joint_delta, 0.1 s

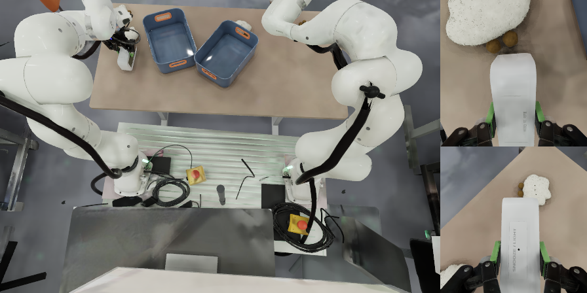R joints -19 12 44 -108 -45 120 92, 639 -275 179, 37 -38 -85, -72 -69 0, 47. L joints -5 -2 10 -135 1 132 10, 492 453 51, -1 0 -100, -7 -100 0, 47. Camera -209 -16 1050, 26 1 -97, 5 -100 1

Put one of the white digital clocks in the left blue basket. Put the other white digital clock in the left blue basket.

R500500500500500500500460 L499486500512503473498460
